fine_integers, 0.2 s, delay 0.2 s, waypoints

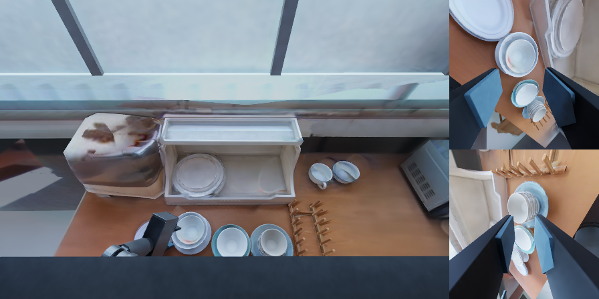R 167 -203 201, 66 7 -75, -75 -7 -66, 22. L 278 164 216, 41 -20 -89, 80 -38 46, 47. Base. Camera 73 1 928, 62 -1 -79, 0 -100 1
16742,-20337,20143,-18757,16990,-6361,2183,27784,16385,21569,22961,14526,3526,4713,0,0,0

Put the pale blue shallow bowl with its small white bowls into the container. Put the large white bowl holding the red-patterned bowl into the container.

16752,-20346,18553,-18860,16931,-6283,1987,27789,16380,19972,23038,14417,3526,4725,-28,-2,2
